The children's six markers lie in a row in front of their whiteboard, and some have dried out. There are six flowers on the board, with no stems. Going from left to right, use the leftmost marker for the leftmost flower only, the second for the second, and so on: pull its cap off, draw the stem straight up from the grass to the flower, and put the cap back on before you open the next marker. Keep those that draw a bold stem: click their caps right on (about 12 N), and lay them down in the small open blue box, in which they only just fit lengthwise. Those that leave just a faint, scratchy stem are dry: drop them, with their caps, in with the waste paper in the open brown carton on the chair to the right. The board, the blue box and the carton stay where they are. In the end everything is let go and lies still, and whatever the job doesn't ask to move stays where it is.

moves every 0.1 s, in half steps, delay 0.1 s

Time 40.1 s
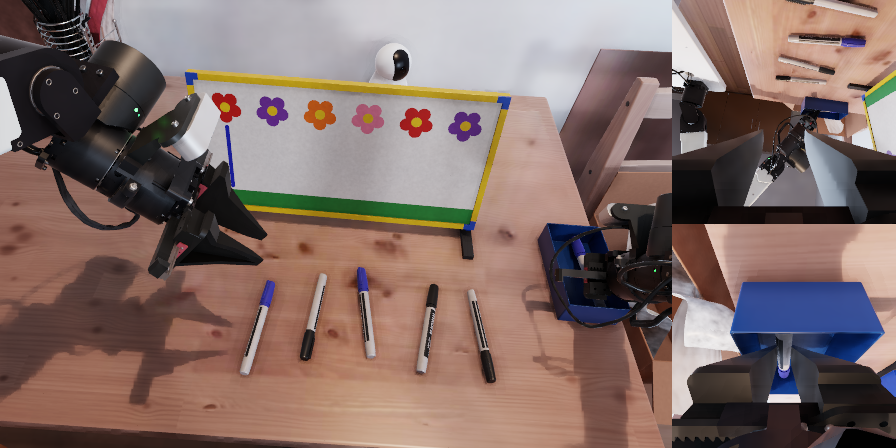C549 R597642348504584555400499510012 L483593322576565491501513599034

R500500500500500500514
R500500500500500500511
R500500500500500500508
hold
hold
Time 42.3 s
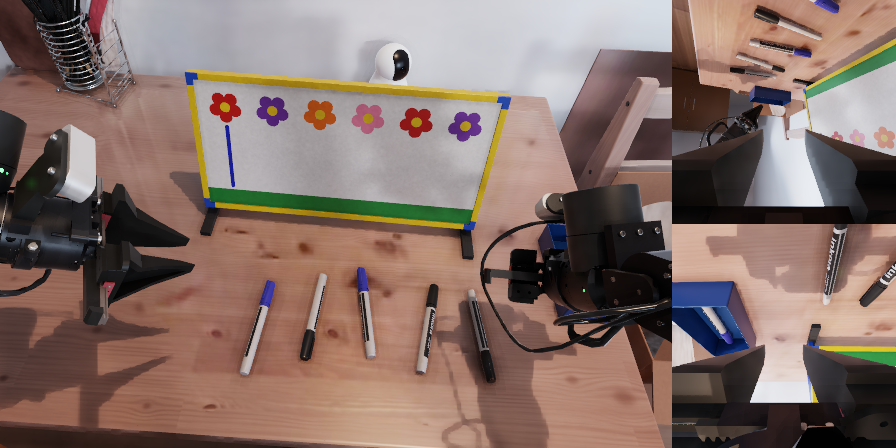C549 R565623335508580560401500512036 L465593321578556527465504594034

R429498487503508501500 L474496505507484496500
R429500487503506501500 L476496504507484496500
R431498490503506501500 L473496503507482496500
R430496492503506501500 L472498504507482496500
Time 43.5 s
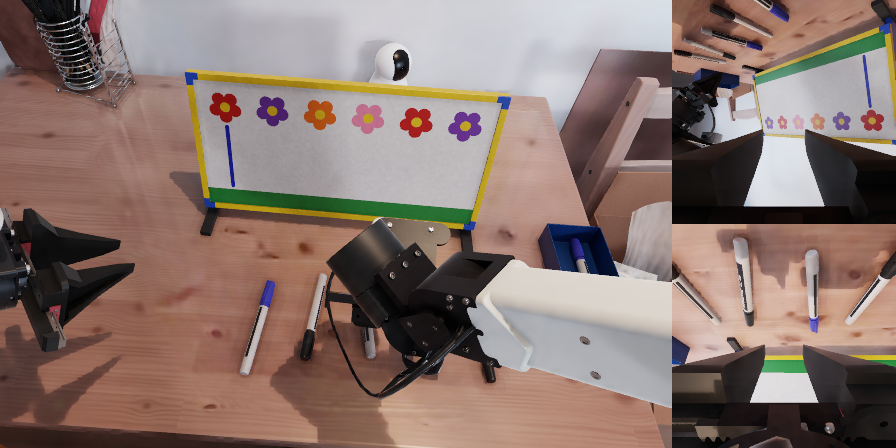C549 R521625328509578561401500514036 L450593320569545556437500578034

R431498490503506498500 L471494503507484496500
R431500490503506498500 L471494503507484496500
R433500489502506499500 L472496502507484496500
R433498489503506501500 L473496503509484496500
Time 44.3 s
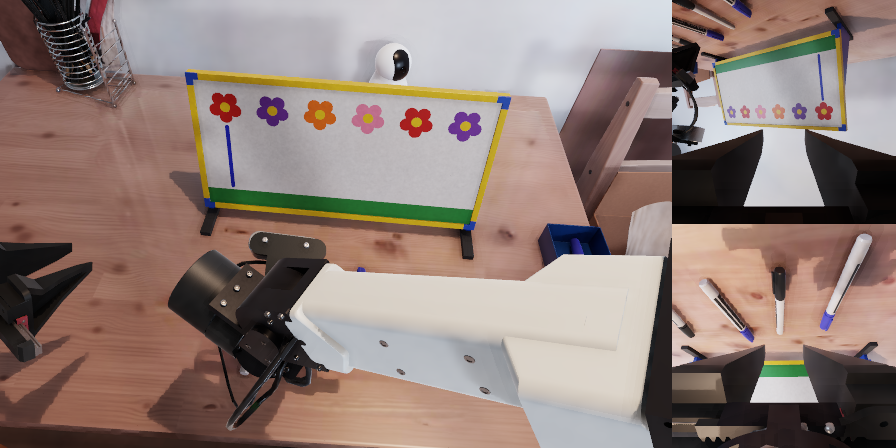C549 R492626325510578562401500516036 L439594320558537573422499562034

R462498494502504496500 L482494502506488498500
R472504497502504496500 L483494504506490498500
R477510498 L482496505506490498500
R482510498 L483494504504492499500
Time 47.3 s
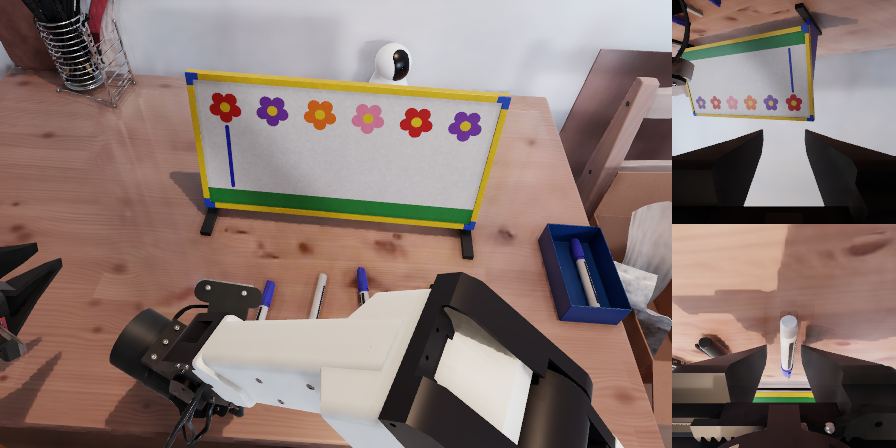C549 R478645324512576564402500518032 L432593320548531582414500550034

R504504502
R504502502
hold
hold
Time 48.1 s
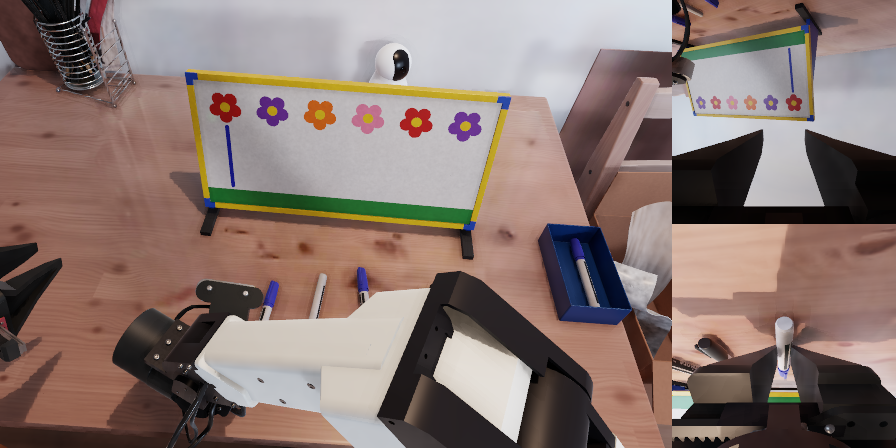C549 R478645325513576564402501518012 L432593320548531582414500550034

R499502498498500501489
R499502498498500501489
R501476497498494501490 L520502501498512504500
R501450497499490503490 L539502501494522506500
R507440500503480505490 L549504501493526507500
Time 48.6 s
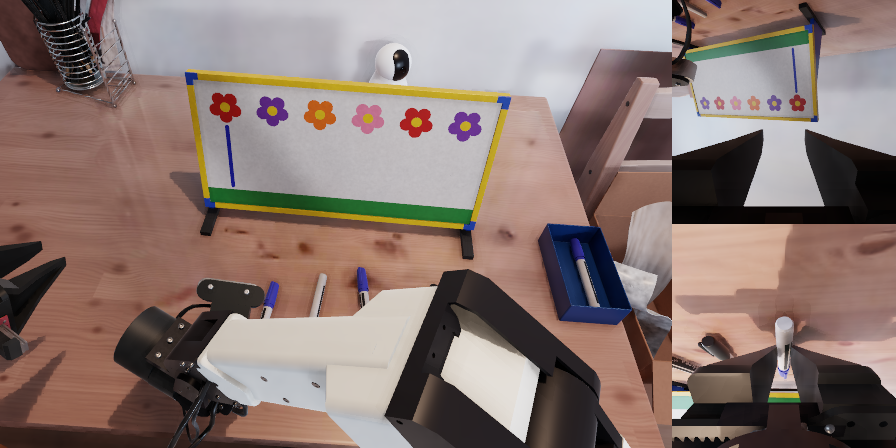C549 R478643324511577563401500516012 L434593320551533580416499554034

R516448502506474506490 L548504499491526508500
R520460501507466507490 L548504499491526508500
R518464502508462509490 L549506498491528508500
R518462502509458511490 L549506498491528508500
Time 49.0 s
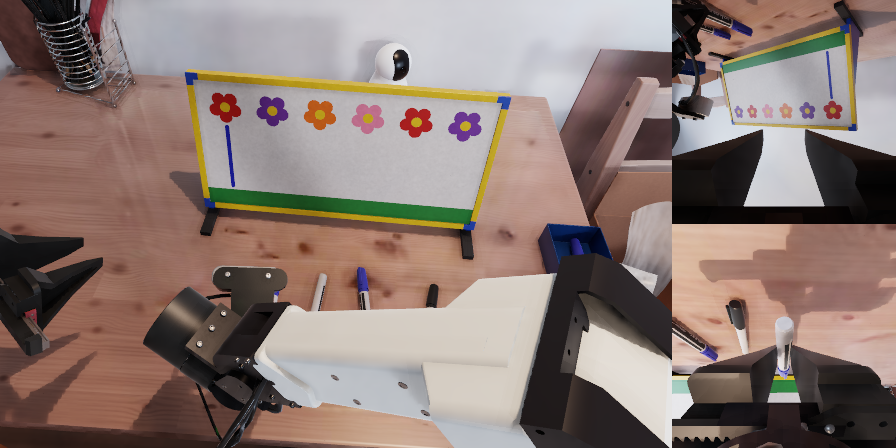C549 R483635323497576565400497500012 L444593321563539568427499568034

R518462502509458511490 L548506499491528508500
R518460502509458513490 L548506499491528508500
R519460499509458513490 L548506497491528508500
R519460499511458512490 L548504497491528508500
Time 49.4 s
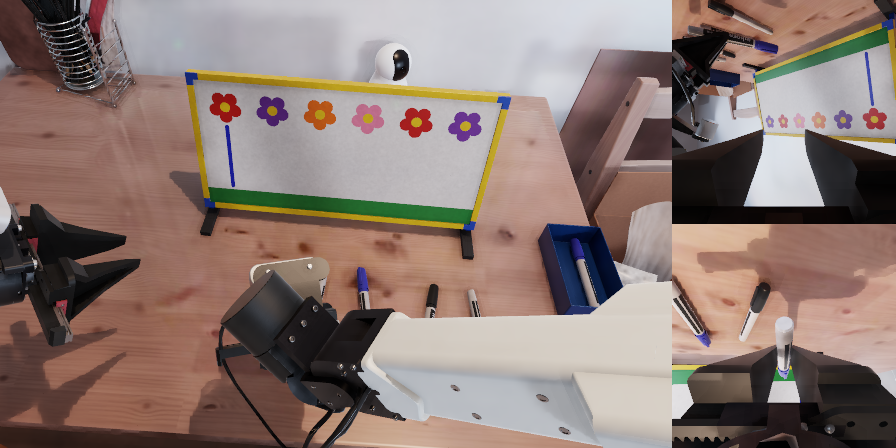C549 R489630322476574563404490475012 L453593321572546553441500580034

R519460499511458512490 L548504497491528508500
R521460498509458511490 L548506497491528508500
R521458498509456511490 L547506495491528508500
R521460496511456512490 L547506495491528508500
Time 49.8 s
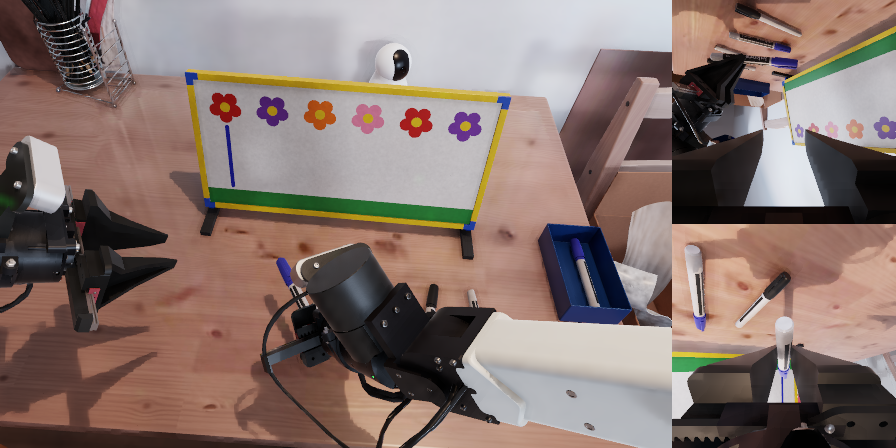C549 R495624321456570556414485451012 L462593322577552537456502590034

R521460496511456512490 L547506495491528508500
R522460493511456512490 L547506495491528508500
R522458493511456512490 L547506495491528508500
R524462489509456511490 L546506493489528509500
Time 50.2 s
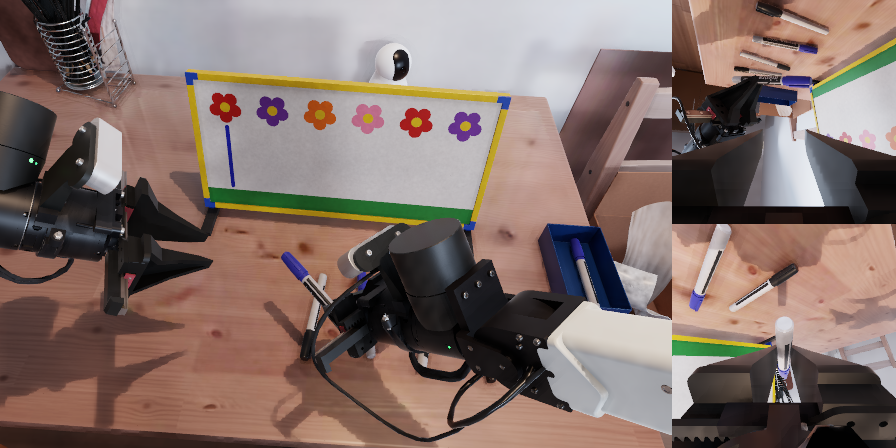C549 R501618321439564545430481431012 L471594323579557520473505596034

R526462488509456511490 L548506492489528509500
R526462488509456511490 L547506491489528509500
R525460491511454512490 L545506492489528509500
R522460490511456512490 L541506492490528507500
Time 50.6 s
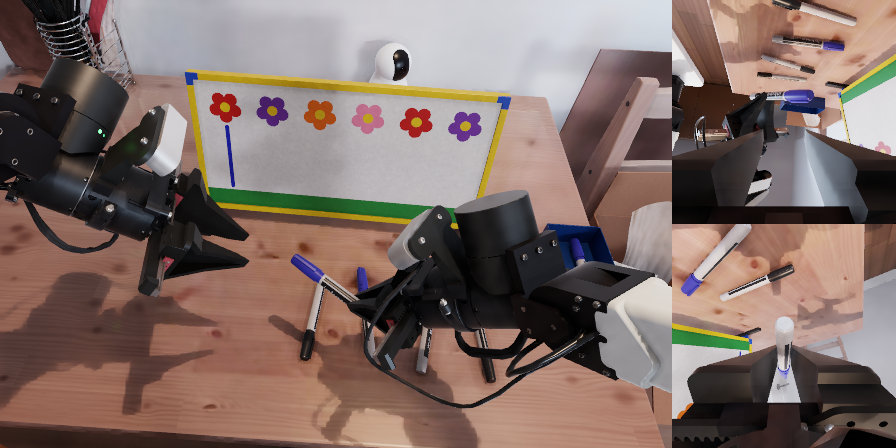C549 R508613319425560530450479416012 L480594323578562503489509599034

R519466489509462511490 L535506491490524507500
R514470488508468509490 L528506488492520506500
R506478491507480507490 L517504489494512502500
R503480493506484506490 L512504489494510502500
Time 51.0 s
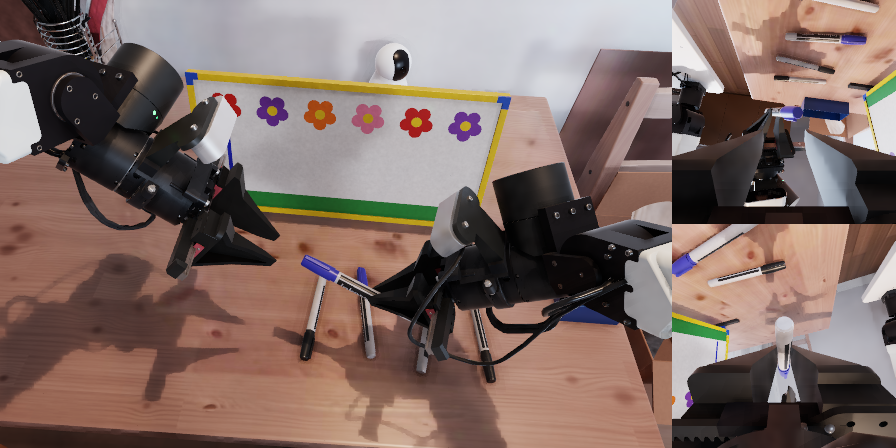C549 R512608318418555515469480407012 L487594323575565490502513599034

R505480497506484506490 L514502493494510502500
R508478497506484508490 L518504491492512503500
R507478496506482508490 L518504491492512503500
R507478496506482506490 L518504491492512503500
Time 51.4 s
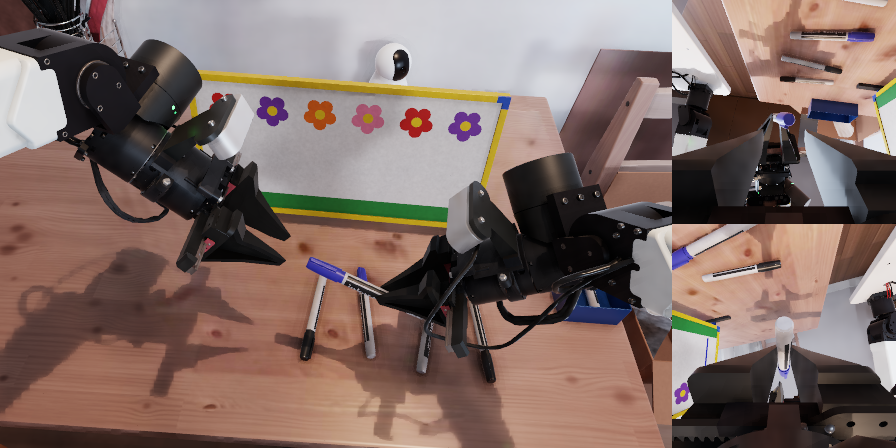C549 R514607318416553509477480405012 L489594324573566485507514599034

R506480494506484506490 L515504490494510502500
R501484494504490507490 L508504490494508502500
R498486497503494505490 L503502491496504501500
R496486501503496505490 L502502492
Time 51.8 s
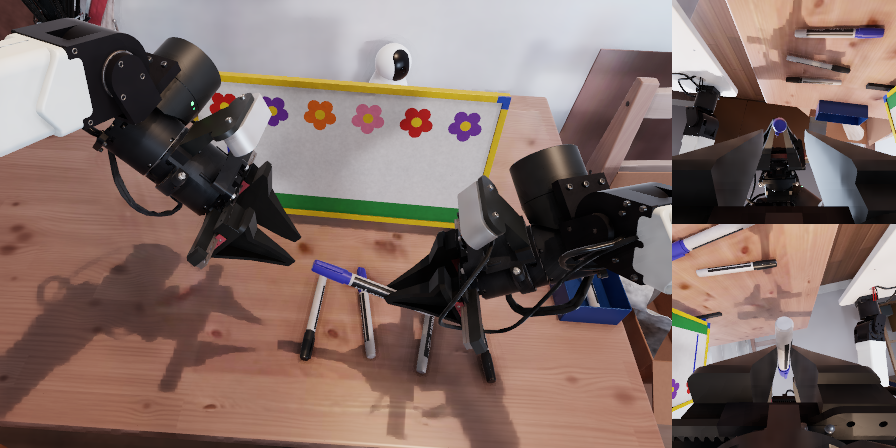C549 R516605317415552504483480403012 L492594323572567481512516598034

R496488501503496505490 L502502492
R496488501503496505490 L502502492
R496488501503498505490 L502504492
R497490499 L502502492
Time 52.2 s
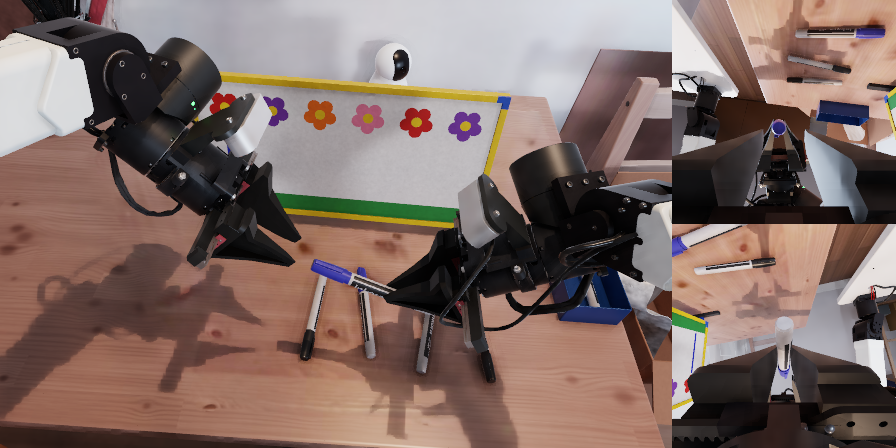C549 R515605317414552503485481403012 L492594323572567480512516598034

R498494501 L501500494
hold
hold
hold
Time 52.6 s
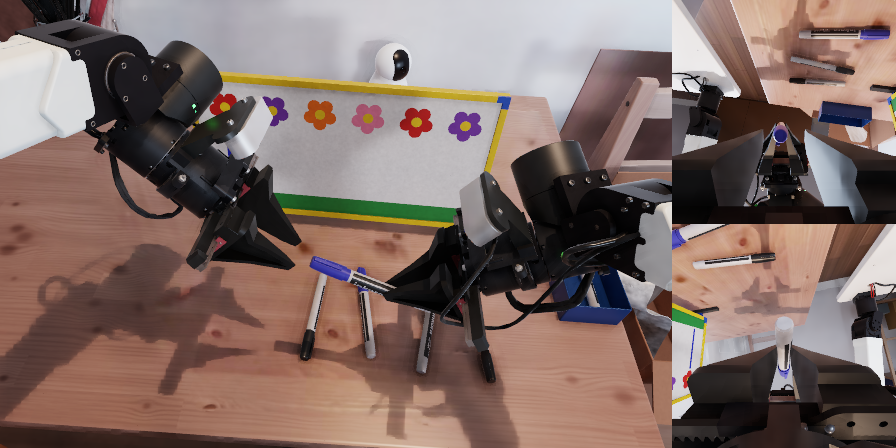C549 R515604317414551503485481403012 L492595322572567479512517598034

hold
R500500500501500497490 L518508495
L538514492
L548516492
L547518495
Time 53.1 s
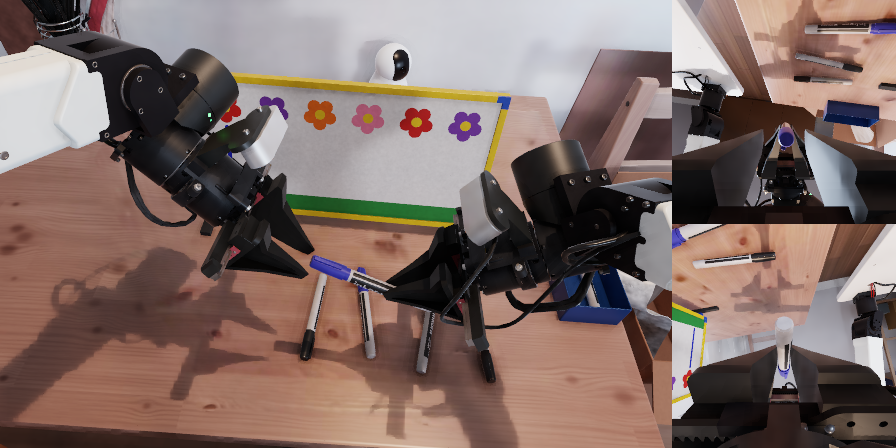C549 R515603317414551503485481403012 L496596320572566477514518597034

L532516501502496503492
L516510506502496503492
L504506509501496502495
L502504506
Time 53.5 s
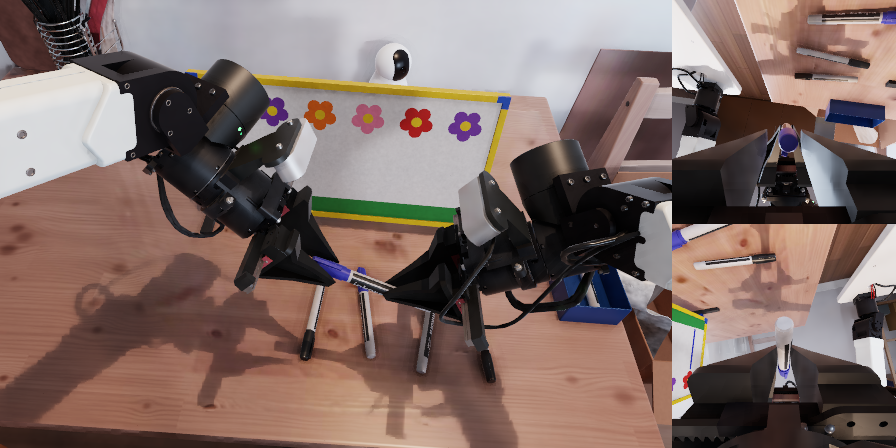C549 R515604317414551504485482403012 L502598319572566478513518597027

L501502504501498502474
L501502504501498502474
L501502504501500502485
L501502504501500502485
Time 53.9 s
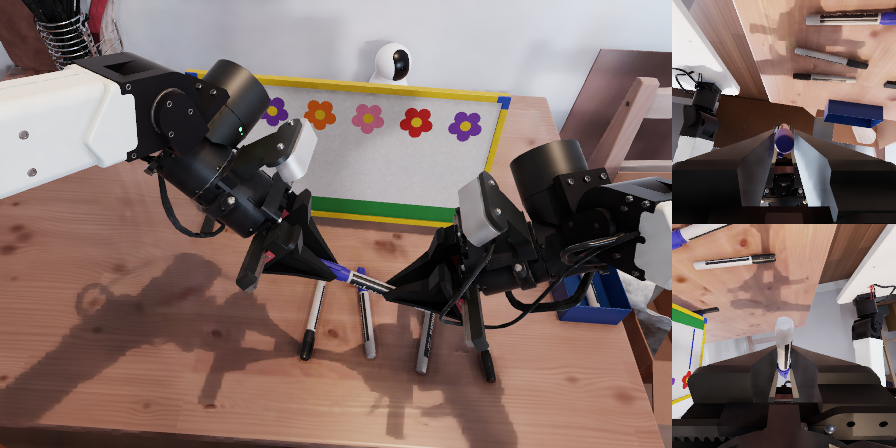C549 R515604317414551503485482403012 L502598319572566478513518597016

L499502503503500501485
R507510503499502496490 L493502507502498503490
R515518504497504492490 L486502512503496505490
R521524506497506488490 L483504514504494507490
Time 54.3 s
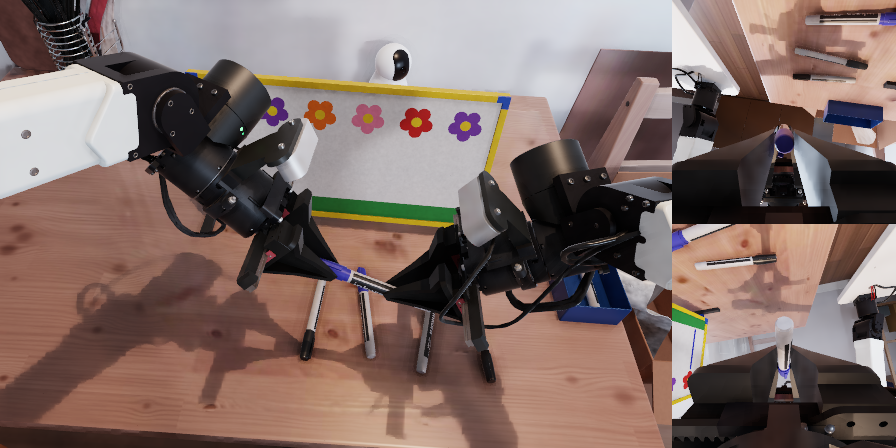C549 R515604317414552504485482403012 L502598320572566478513518598016

R525530505494510484490 L479506516504494507490
R529534507495510482490 L477506516504492509490
R532540508493512478490 L475504517504492509490
R534544508492514477490 L472506519505492511490
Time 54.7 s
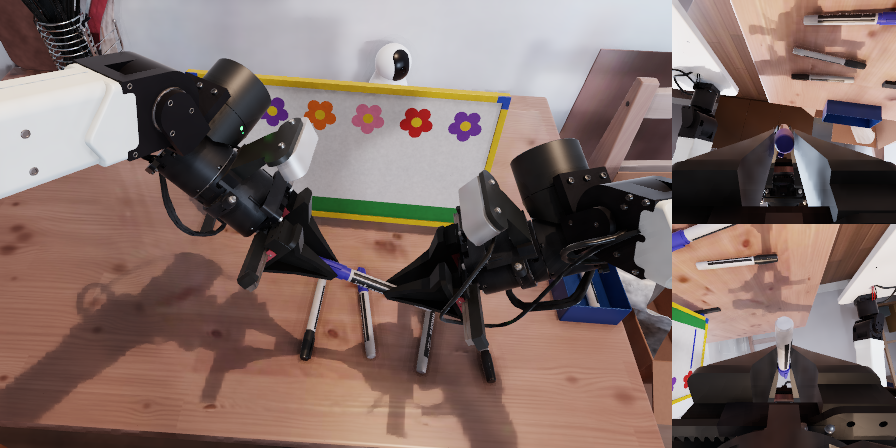C549 R515604317414552504485483403012 L502598320572567479513517598016

R537548509492516474490 L470508520505490511490
R543550507492514474490 L464504522505490511490
R551550504493514476490 L458502520502492511490
R555544497493510483490 L449494517501494509490
R539518486497498499490 L462482501499502498490
R511486481504488517490 L484478487497508492490
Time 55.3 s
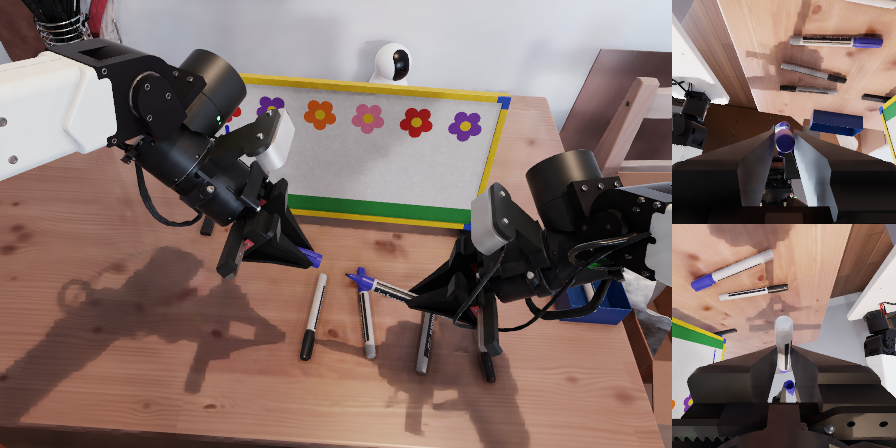C549 R523610318420560507478482404012 L495598324569570483507516598016

R498476479503488519490 L494480484496508491490
R478494503496506515490 L495484489499504491490
R464514526487526509490 L489488498500500493490
R456524542482538505490 L487490502501498494490
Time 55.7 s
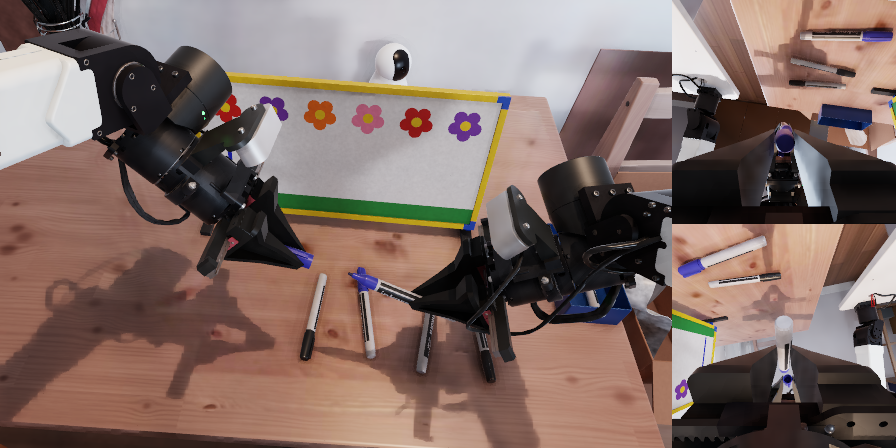C549 R521608317415552507481481404012 L493596322571568480511517598016

R458526549481544503490 L488492501502496496490
R459526551481546503490 L487492499502496496490
R459528551481546503490 L487490502502496496490
R458526552482546505490 L488492503501494497490
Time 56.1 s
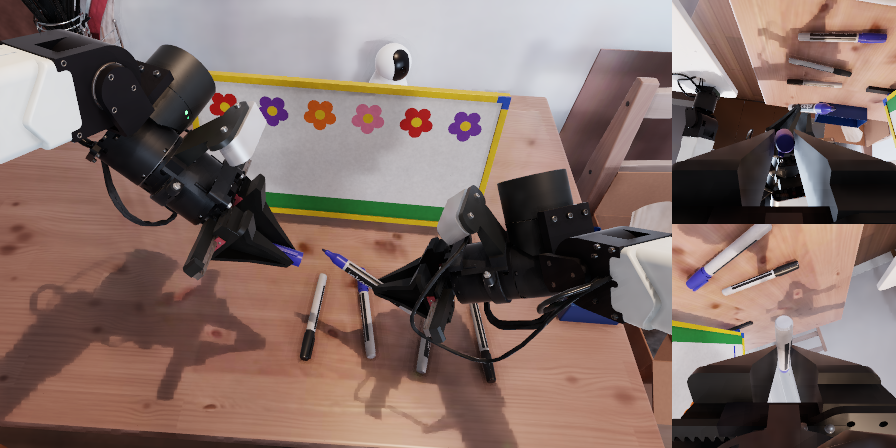C549 R513613325418552522458470414012 L490595322572567482509516598016

R461526553481546503490 L487492502502494496490
R459526554482546502490 L487492502502494496490
R457526555483546504490 L488492503501496494490
R455526559486542504490 L489492502499496496490
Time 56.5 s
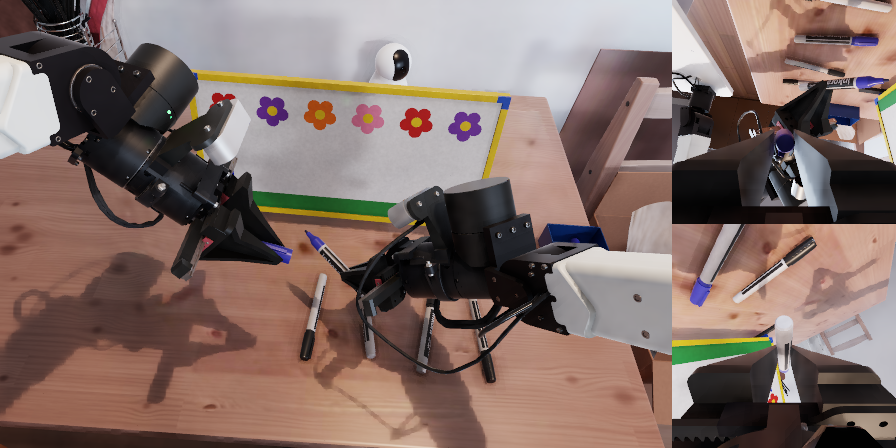C549 R504619333425556536438461432012 L488594322573567486506515599016

R456526560488540503490 L491492501501496497490
R464522550489532502490 L493492500
R463522549491532504490 L491494501502496496490
R461524550491532504490 L489494502
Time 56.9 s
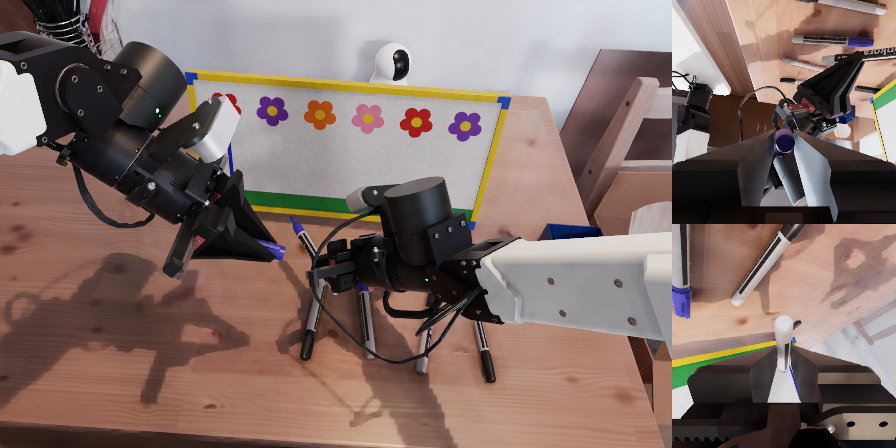C549 R495625343434559546426455451012 L486594322574566488504514599016

R466524547491530501490 L492492503501496497490
R482514531494520502490 L496494501
R488512525496516501490 L496494501
R485514524496516501490 L496494501501498497490
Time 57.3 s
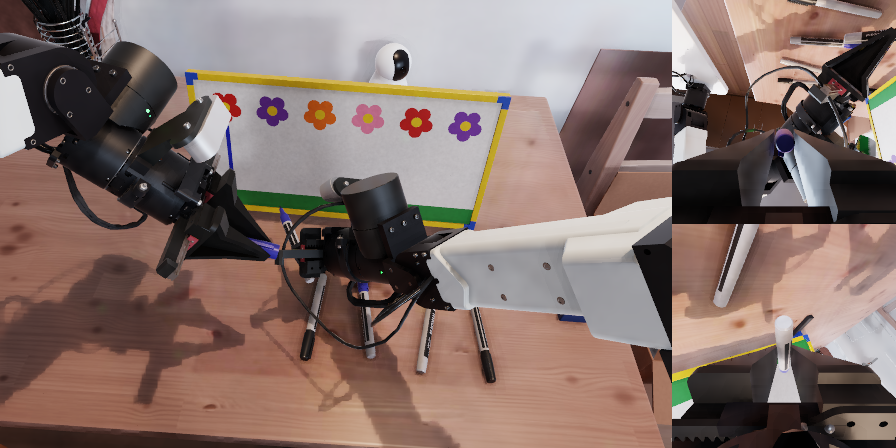C549 R489628349440560552420452464012 L485593322574566489502514599016

R484516523496516501490 L496494501
R489514519494514499490 L496494501
R494512516496512498490 L497494499
R494512513497512499490 L497494499501498497490
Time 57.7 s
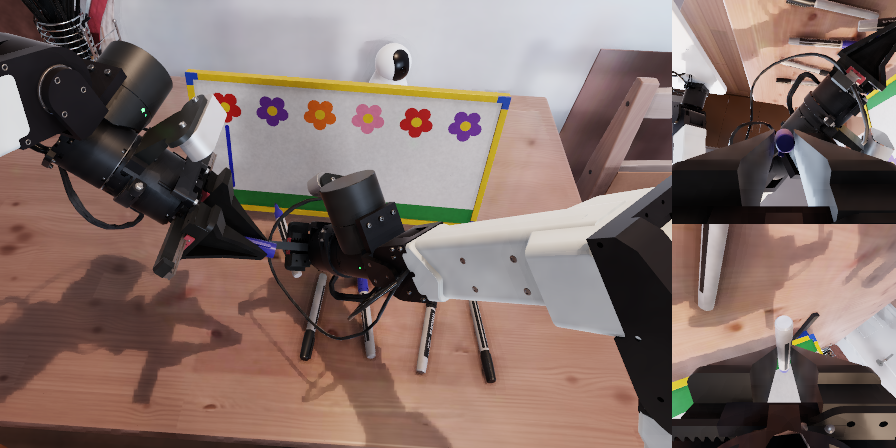C549 R485630353443562554418451471012 L484593323575566490501514599016

R494512513497510499490 L497494499
R494510513497510499490 L497496499
R496510515497510499490 L498496501
R498510511499508498490 L498494501
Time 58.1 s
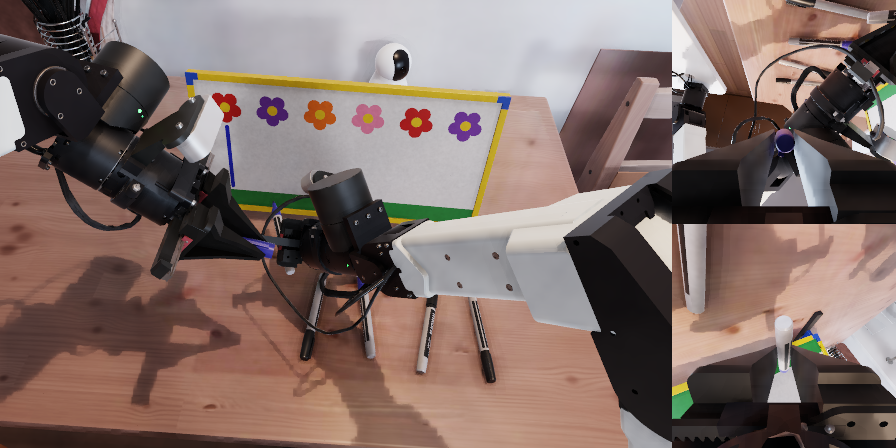C549 R483631355446563556417450476012 L484593322575566491500513599016

R502508506 L498496501
R503504505
R503504505
R503504505
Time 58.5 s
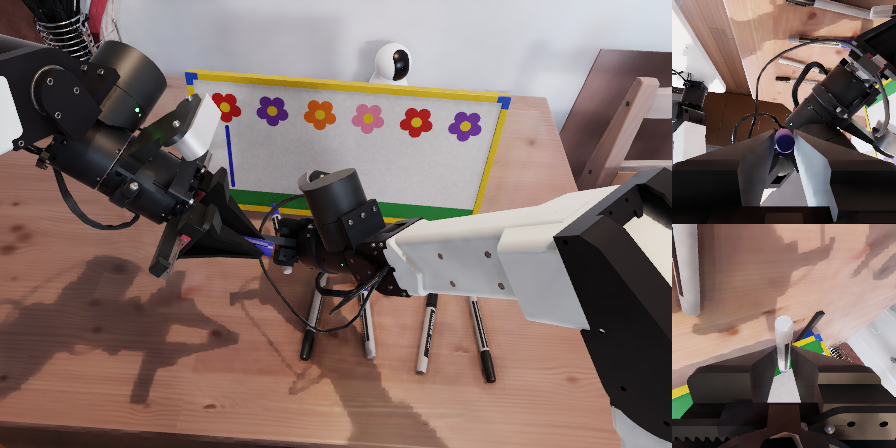C549 R483632355447563556416450477012 L483593323575565491500514599016

R502504503
hold
hold
hold
